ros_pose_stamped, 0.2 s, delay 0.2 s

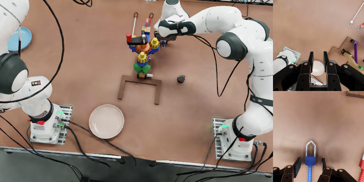R 579 -108 14, -1 1 -100, -4 100 1, 47. L 401 301 525, 4 11 -99, 41 -91 -8, 24. Camera -283 21 1153, 39 2 -92, 8 -100 1
right_pose: {position: {x: 0.5795, y: -0.1077, z: 0.0141}, orientation: {x: 0.021, y: -1.000, z: -0.003, w: 0.004}}
right_gripper: {position: 0.0470}
left_pose: {position: {x: 0.4008, y: 0.3009, z: 0.5253}, orientation: {x: -0.977, y: -0.206, z: -0.028, w: 0.048}}
left_gripper: {position: 0.0235}

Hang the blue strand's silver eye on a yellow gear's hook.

right_pose: {position: {x: 0.5795, y: -0.1070, z: 0.0144}, orientation: {x: 0.022, y: -1.000, z: -0.003, w: 0.003}}
right_gripper: {position: 0.0065}
left_pose: {position: {x: 0.4006, y: 0.3008, z: 0.5256}, orientation: {x: -0.977, y: -0.207, z: -0.029, w: 0.049}}
left_gripper: {position: 0.0233}
